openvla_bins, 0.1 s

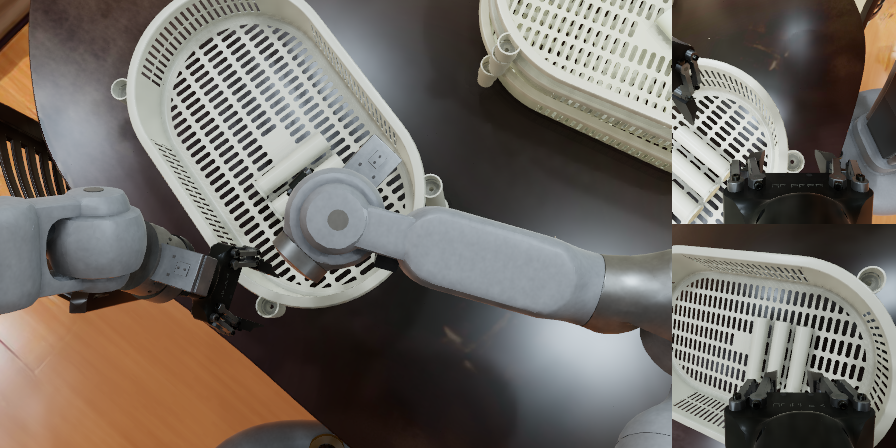R -18 -29 1079, -5 -7 100, 73 68 8, 36. L -87 95 1059, 51 27 82, -29 95 -13, 61. Camera 1194, 0 -23 -97

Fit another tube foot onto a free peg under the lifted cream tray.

125 128 131 123 129 133 89 128 129 129 130 131 133 155
